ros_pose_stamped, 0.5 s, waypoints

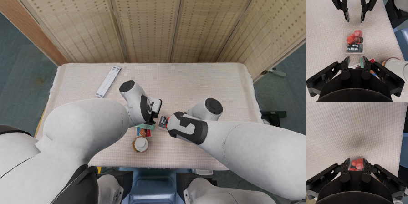R 340 -161 83, 3 17 -98, -96 30 2, 45. L 376 0 89, -11 -33 -94, -97 26 2, 45. Camera 132 -14 878, 40 3 -92, 3 -100 -2
right_pose: {position: {x: 0.3396, y: -0.1610, z: 0.0834}, orientation: {x: -0.591, y: 0.802, z: 0.059, w: 0.065}}
right_gripper: {position: 0.0450}
left_pose: {position: {x: 0.3763, y: 0.0000, z: 0.0891}, orientation: {x: 0.600, y: -0.780, z: 0.100, w: 0.145}}
left_gripper: {position: 0.0449}

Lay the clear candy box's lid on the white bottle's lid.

right_pose: {position: {x: 0.3446, y: -0.1575, z: 0.0622}, orientation: {x: -0.597, y: 0.798, z: 0.051, w: 0.064}}
left_pose: {position: {x: 0.3877, y: -0.0073, z: 0.0668}, orientation: {x: 0.590, y: -0.790, z: 0.098, w: 0.135}}
